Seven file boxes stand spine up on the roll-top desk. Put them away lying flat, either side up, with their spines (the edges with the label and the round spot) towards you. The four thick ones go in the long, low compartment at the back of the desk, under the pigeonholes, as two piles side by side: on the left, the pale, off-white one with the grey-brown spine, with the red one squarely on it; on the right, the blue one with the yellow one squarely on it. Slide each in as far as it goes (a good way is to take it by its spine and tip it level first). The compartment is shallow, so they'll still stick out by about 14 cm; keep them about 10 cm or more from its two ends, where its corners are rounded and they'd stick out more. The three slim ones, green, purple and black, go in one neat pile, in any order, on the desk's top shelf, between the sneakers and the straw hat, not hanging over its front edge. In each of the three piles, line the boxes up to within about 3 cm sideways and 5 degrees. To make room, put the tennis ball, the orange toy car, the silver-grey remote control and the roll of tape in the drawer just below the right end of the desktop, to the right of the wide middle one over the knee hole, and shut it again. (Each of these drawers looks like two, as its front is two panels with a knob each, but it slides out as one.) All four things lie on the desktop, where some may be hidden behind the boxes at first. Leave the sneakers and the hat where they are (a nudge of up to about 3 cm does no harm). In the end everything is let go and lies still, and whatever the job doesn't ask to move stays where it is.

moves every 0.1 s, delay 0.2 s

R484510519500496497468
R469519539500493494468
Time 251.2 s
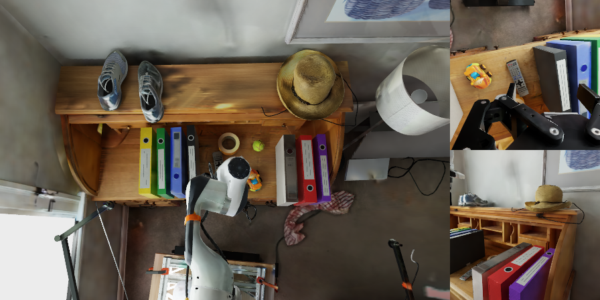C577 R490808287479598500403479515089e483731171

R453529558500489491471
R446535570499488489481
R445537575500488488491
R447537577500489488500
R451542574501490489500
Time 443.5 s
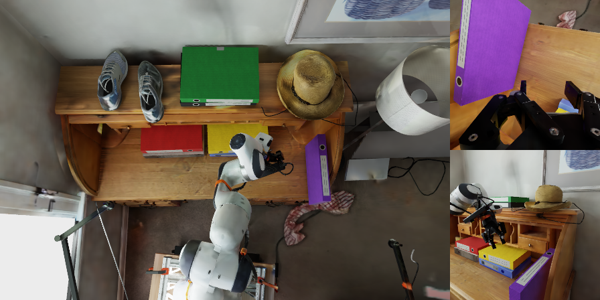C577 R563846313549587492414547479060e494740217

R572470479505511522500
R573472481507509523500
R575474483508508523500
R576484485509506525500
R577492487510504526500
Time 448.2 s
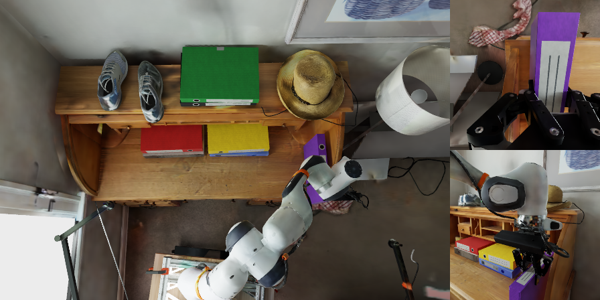C577 R612859297500600501400500497039e523757225

R478500497
R472500497
R471499497
R472499497
R479499497498502499490
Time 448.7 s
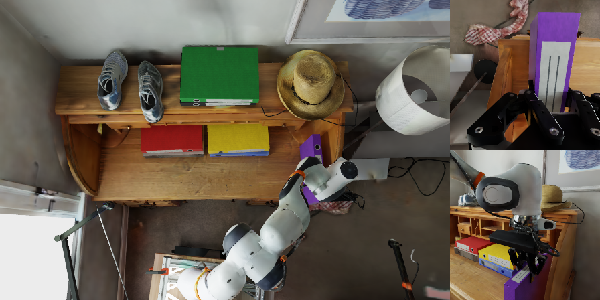C577 R606859296498600502400498496039e520754223

R486499497498503498490
R493499497498503498490
R499499497498503498490
R501499498498503498490
R503499498498503498490
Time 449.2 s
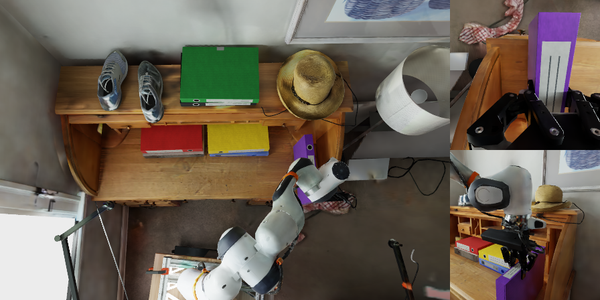C577 R599859296497600502400498495039e517750221

R503499499498503498490
R504499499498503498490
R504499499498503498490
R504499499498502498490
R504499499
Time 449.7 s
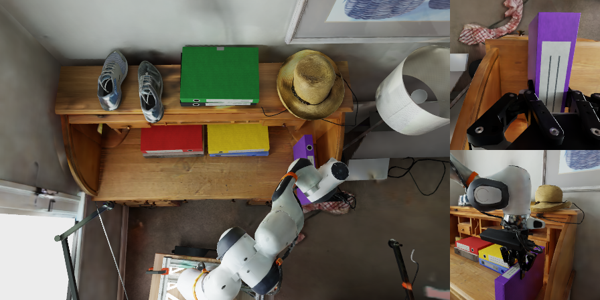C577 R599859296498600502400498496039e516750221

R504499499
R504499500
R504499500
R503499501
R502500502
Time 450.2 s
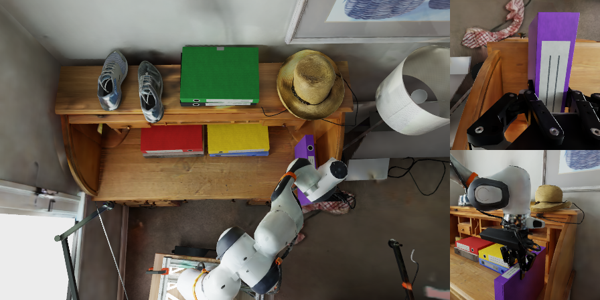C577 R599859295499600500400499498039e516750221

R501500503
R501500503
R501500503500500500517
R501500503500500500517
R501500503500500500517
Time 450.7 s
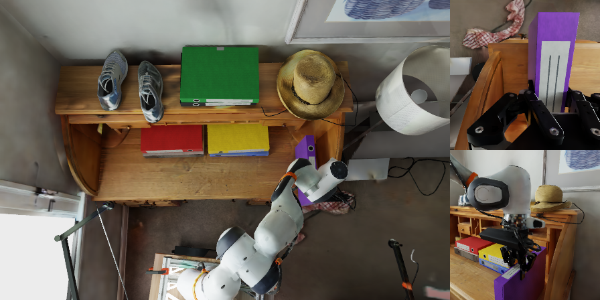C577 R600859295499600500400499498039e516750221

R501500502500500500511
R500502500
R500503499
R500503499
R500503499
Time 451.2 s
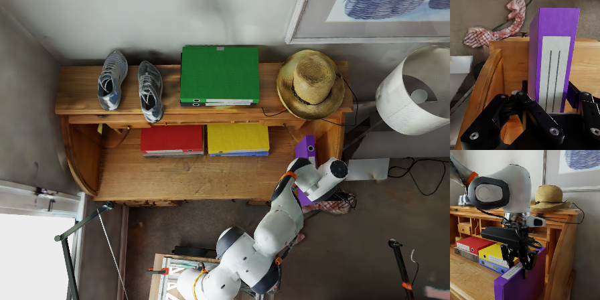C577 R600858296500600500400500498056e516750221

hold
hold
hold
hold
R499499519
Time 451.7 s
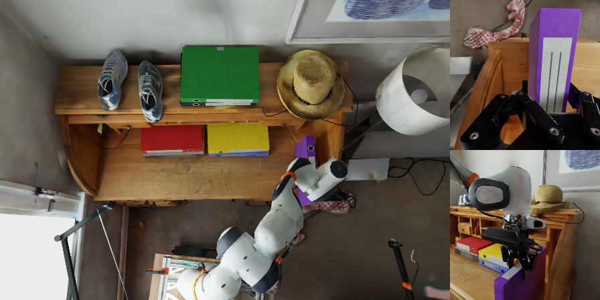C577 R600859296500600500400500498056e517751223

R498499538500499500500
R496500549
R495502553
R498503539
R501503524
R503502511
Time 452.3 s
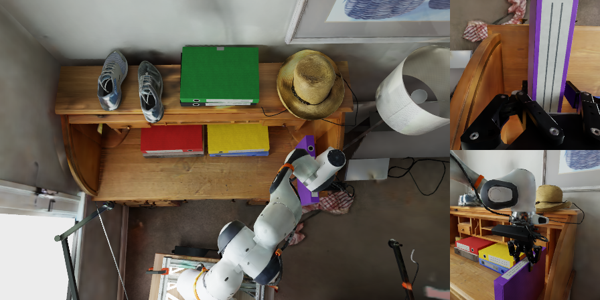C577 R598859310501600501400501497056e518755227

R502500504
R501499501500500502460
R500498499500500502460
R499498499500500502460
R499499500500500501460
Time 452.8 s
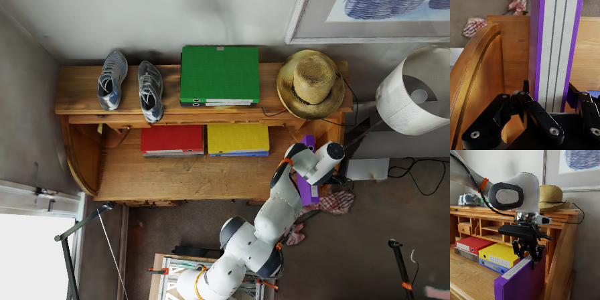C577 R599859313501600500400501497043e519759230

R499499500500500501461
R499499501500500501461
R499499501500500500461
hold
hold
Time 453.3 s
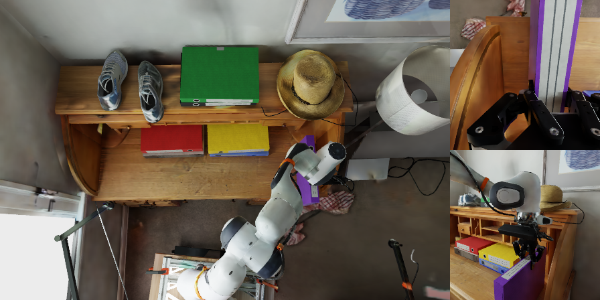C577 R599859313499600500400499497039e520759230

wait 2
R492479497
R485459494500499499490
R474441482501497498490
R464428471502495496490
R453425460503491495490
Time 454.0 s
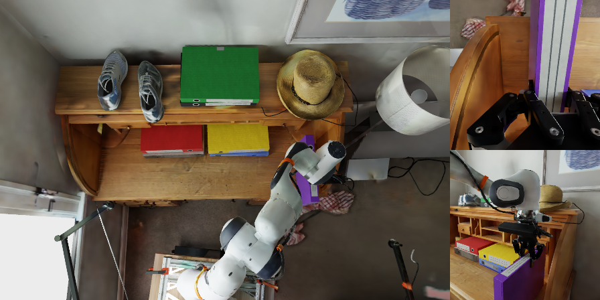C577 R598853313500600500400500496039e517755227

R443428453503488494490
R435433452504484493490
R431437454504481492490
R429440459506479490490
R430442463507477488490
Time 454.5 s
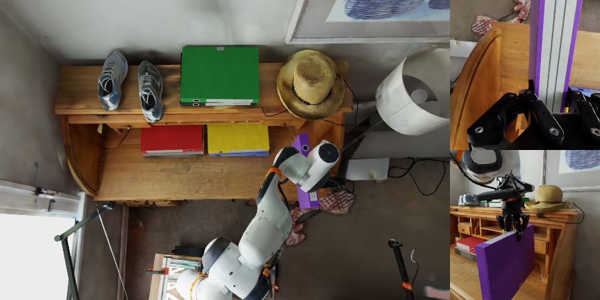C577 R583826304508600503402508484039e503740210

R430444469509476487490
R431446472510475486490
R431447476512474486490
R431448478513473486490
R431449481514473485490
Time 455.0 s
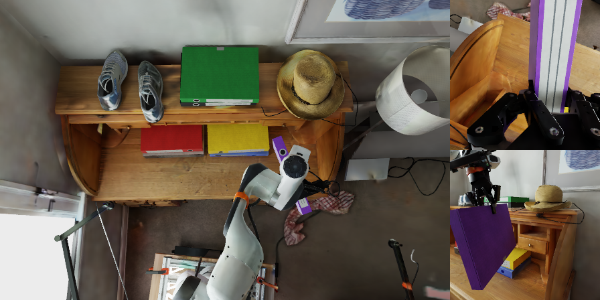C577 R560802296520597514411524461039e485732184

R432450483515473485490
R432450487516472484490
R432451491517472484490
R432451496519472484490
R432452501521472485490
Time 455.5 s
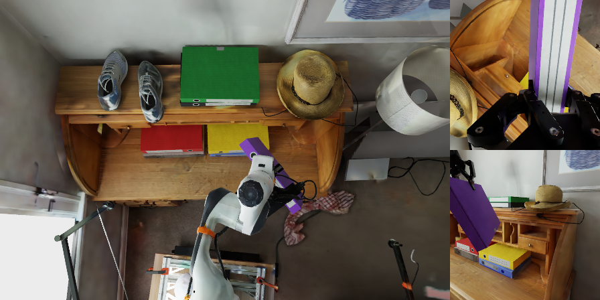C577 R535780293530588536432546443039e474735159

R433453508523472486490
R434454513524472487490e504524454
R436456523525472488490e508517468
R438457530526473489490
R443464544526474490490
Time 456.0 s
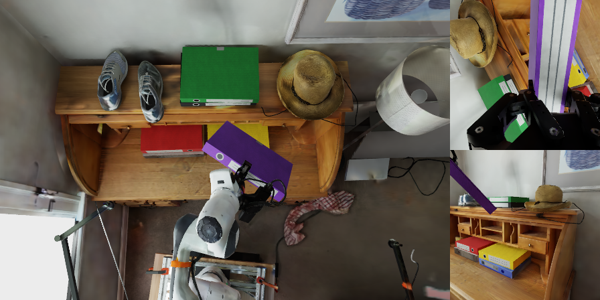C577 R508757299528567569464574443039e474741143

R448470555526475492490
R462483569525478492490
R474492580525481492490
R488504587524484492490
R497511591523487492490
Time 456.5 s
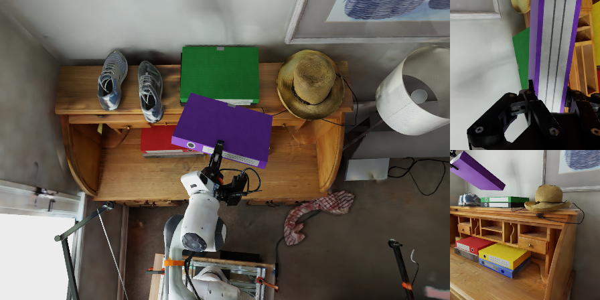C577 R491746317514541590485591461039e477739149

R505519590521489492490
R510521590521490492490
R513529587520491493490
R513537583519492494490
R512539569515495496490
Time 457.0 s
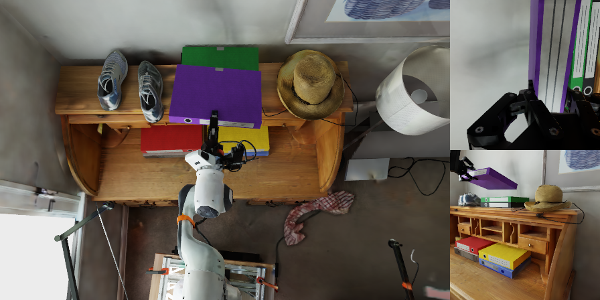C577 R489756347502519598496598481039e481732181

R510537556512497496490
R509518536509499497490
R508499519508500497490
R508488507507501498490
R508485500506501498490
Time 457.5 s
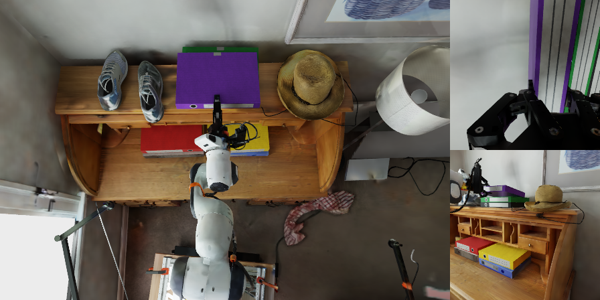C577 R490773367496511599499599489039e486736210

R507485497506501498490
R507486496506501498490
R507490497505501498490
R506494497503501499490
R503498499
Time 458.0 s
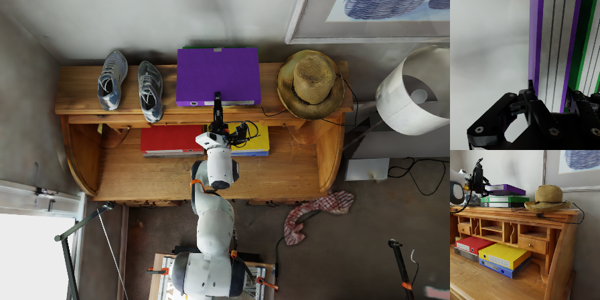C577 R491770367496507600501600493039e487737212

hold
hold
R498502500
R499502499
hold
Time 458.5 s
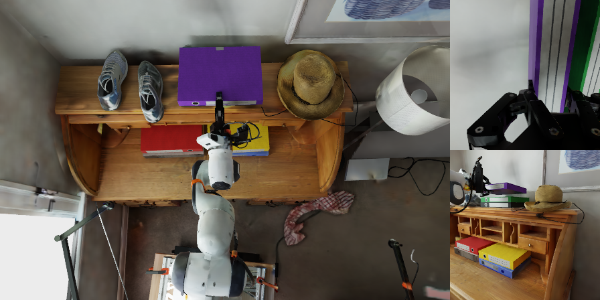C577 R492769367497505600501600495039e487737213

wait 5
R496511501
R492523502
R493528502
R494528502
R497521502
R500512501
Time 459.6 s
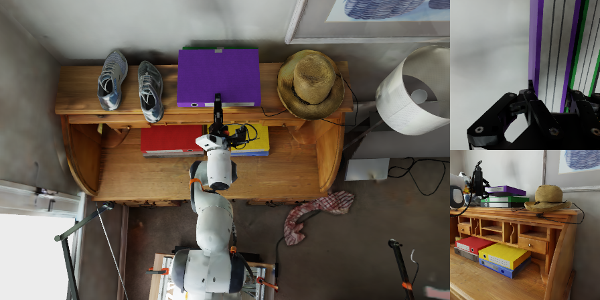C577 R490776367497506600500600494039e486738215

R500508501499501500535
R500507501498501500535
R500507501498501500535
R500507501498500500527
R500507500498500500517
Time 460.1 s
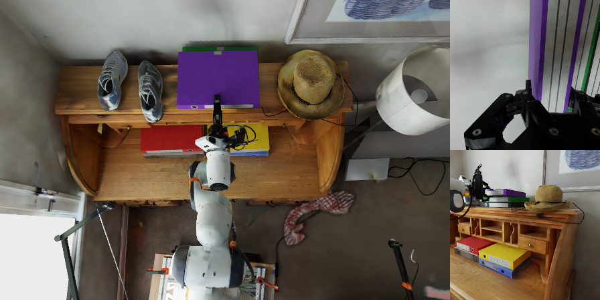C577 R490777368497504600501600496056e486739217

R500507500498500500508
R500507500
R500506500
R500505500
R500503500
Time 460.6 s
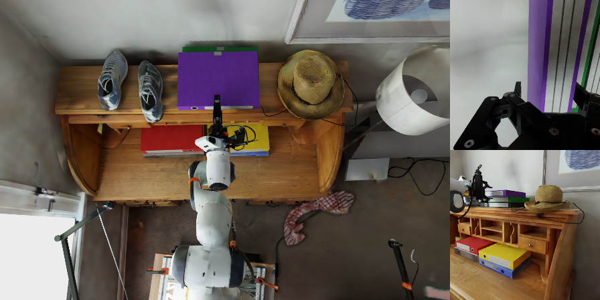C577 R490778368497505600501600495074e486739217

hold
hold
hold
R500499483
R501499465
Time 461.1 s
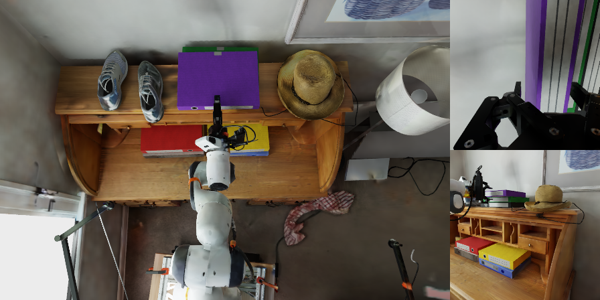C577 R490779368497506600501600494074e486739217

R501498451
R502496441
R502491449
R502488461
R503473477
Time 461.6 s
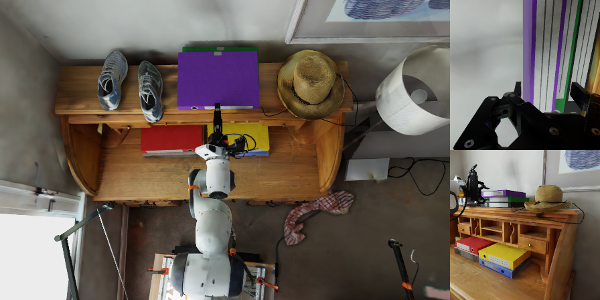C577 R491780357498507600500600493074e486736210

R503461489
R503466508
R502474524
R501485541
R500494553
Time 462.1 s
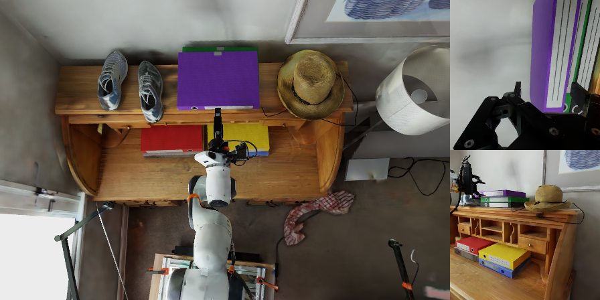C577 R492771353499506600502600494074e485734203

R498499549501498502500
R496500541502498502500
R495499533502498502500
R495496529502498502500
R496495523502498502500
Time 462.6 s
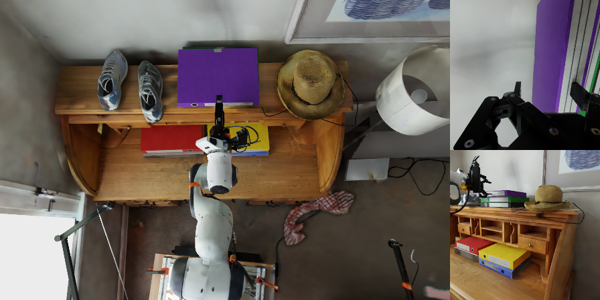C577 R493771365499507600503600493074e486736210

R496494520501498502500
R496495515501498502500
R496495512501498502500
R496496509501498502500
R496496509501498502500
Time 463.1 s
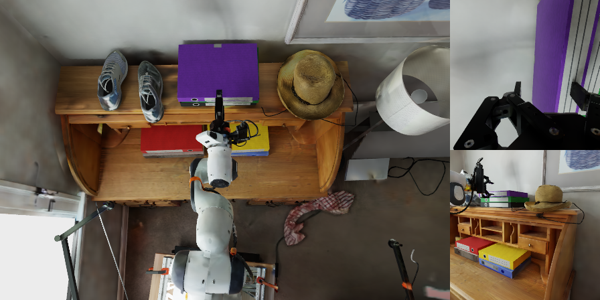C577 R493771369499507600503600493074e486738214

R496496508501498502500
R497497507
R499498505
R500499503
hold
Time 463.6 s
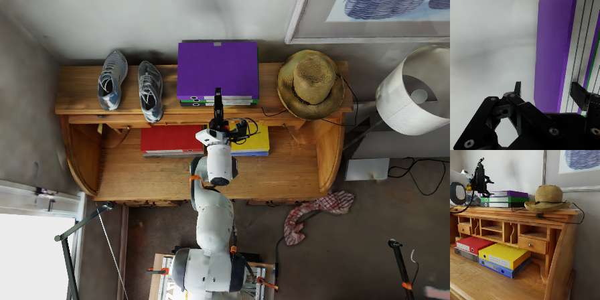C577 R491770371497506600501600494074e487738215

hold
R501500499
R501500498
hold
hold
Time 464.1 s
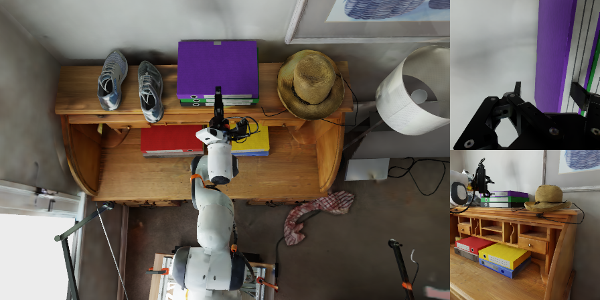C577 R492770372497506600501600494074e487738216

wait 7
R500499486
R501498473
R501493451500500500515
R501489432500500500515
R501486425500500501512
R501485424
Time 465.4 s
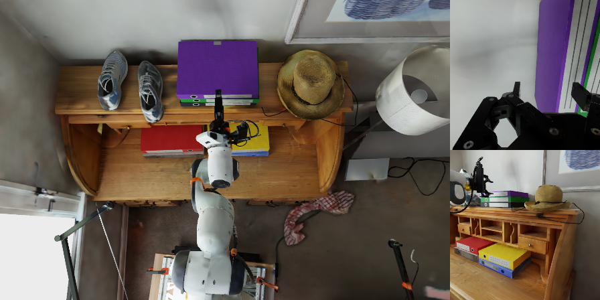C577 R492768365497505600501600495086e486736209

R501489439
R502494454
R501500471
R502503483
R502505491
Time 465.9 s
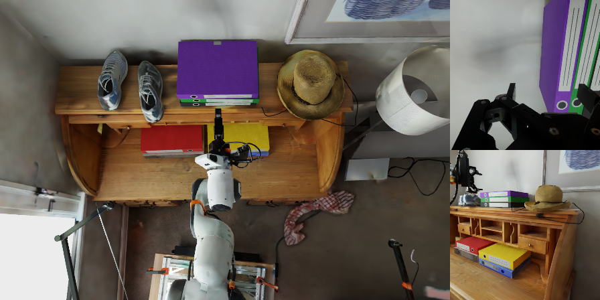C577 R492762346496504600500600496089e485732193

R502504494
R502503496
R502502496
R502501496
R501501497
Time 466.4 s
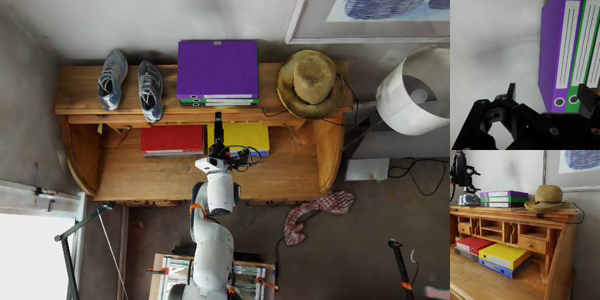C577 R492763345496505600500600495089e484731190

R499500498
R498500499
R498500500
hold
hold
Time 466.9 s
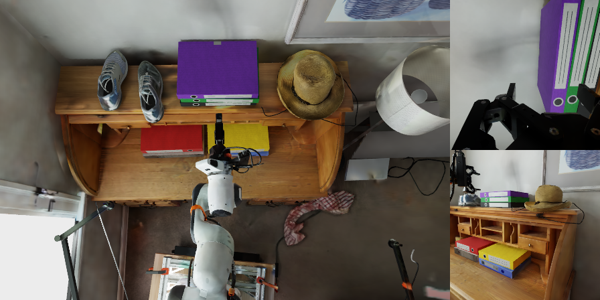C577 R492763344497505600501600495089e484731190

hold
hold
hold
hold
hold
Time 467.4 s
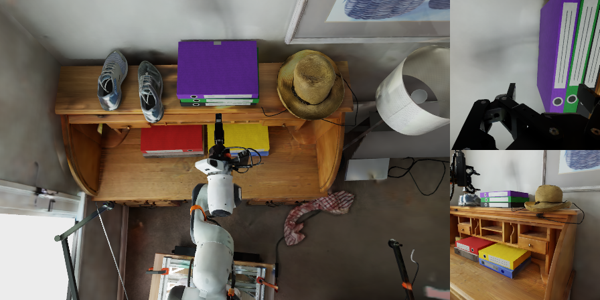C577 R492763344497506600501600494089e484731189

hold
hold
hold
hold
hold
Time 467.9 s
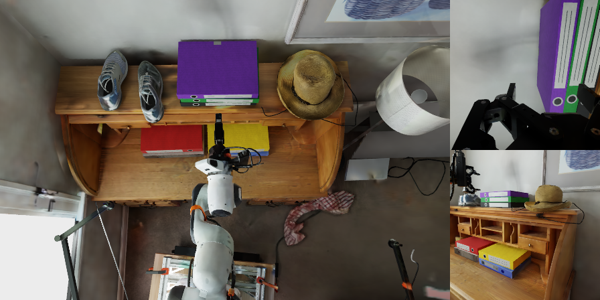C577 R492763344497506600501600494089e484731189

hold
hold
hold
hold
hold
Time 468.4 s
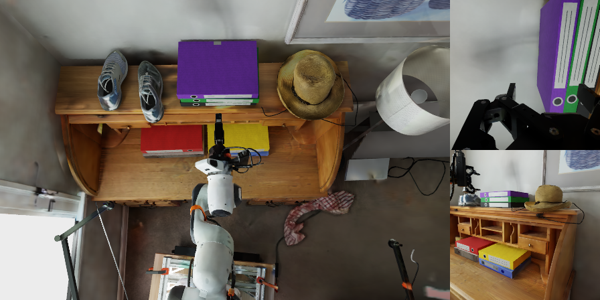C577 R492763344497506600501600494089e484731189

done
